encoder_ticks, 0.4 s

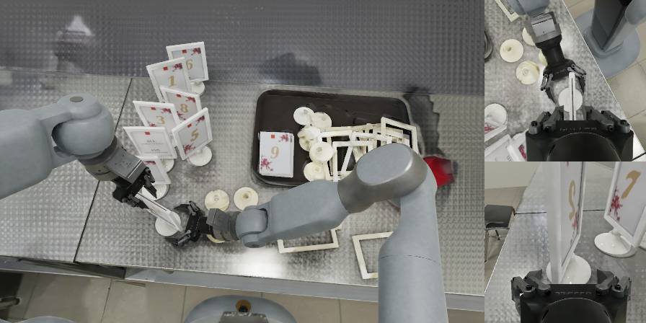R joints -163 -82 75 99 80 13 13, 328 237 5, 12 86 -50, 99 -14 0, 91. L joints 88 43 -43 -119 -45 4 61, 328 242 201, -7 -16 -98, -89 45 -1, 30. Camera 99 4 920, 44 3 -90, 7 -100 0
188,1111,2907,3173,2963,2192,2200,91,3053,2540,1561,696,1538,2093,2743,30

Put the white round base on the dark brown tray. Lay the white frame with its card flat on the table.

184,1108,2907,3168,2962,2193,2199,86,3055,2540,1559,694,1541,2091,2742,24
